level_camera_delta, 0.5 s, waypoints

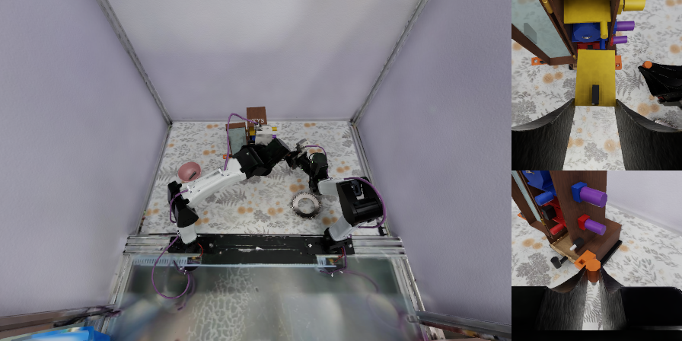R 130 810 569, -66 5 75, 76 3 65, 16. L 9 688 482, -2 53 85, 100 1 2, 52. Camera 957, -2 86 51, 100 2 0

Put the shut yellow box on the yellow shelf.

R500488508506502501484 L490479510508494498459
